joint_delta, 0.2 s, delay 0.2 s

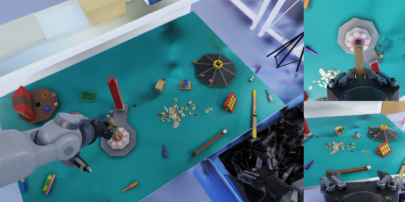R joints -118 72 72 137 24 -33 -38, 295 -326 146, 78 22 -59, 27 -96 1, 90. L joints 119 39 -68 -122 63 -23 22, 453 120 163, 40 -29 -87, 59 81 0, 22. Camera 167 11 906, 45 -5 -89, -12 -99 0

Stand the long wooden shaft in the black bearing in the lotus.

L501501500500499502503515
